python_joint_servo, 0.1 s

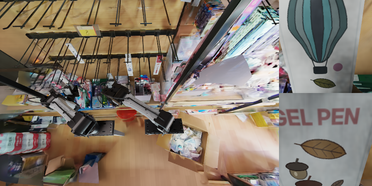R joints 55 191 106 67 52 12, 417 165 290, 98 2 -18, 2 -100 2, 31. L joints 56 194 99 86 55 6, 378 511 283, 99 1 -10, 1 -100 4, 32. Camera -56 -54 1129, 39 -1 -92, -3 -100 0
right.servo_j([0.953, 3.327, 1.853, 1.176, 0.912, 0.218])
right.gripper.move(0.031)
left.servo_j([0.985, 3.390, 1.719, 1.493, 0.968, 0.113])
left.gripper.move(0.032)

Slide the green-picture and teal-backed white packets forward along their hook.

right.servo_j([0.995, 3.289, 1.773, 1.186, 0.964, 0.259])
right.gripper.move(0.021)
left.servo_j([0.998, 3.363, 1.684, 1.485, 0.991, 0.143])
left.gripper.move(0.021)
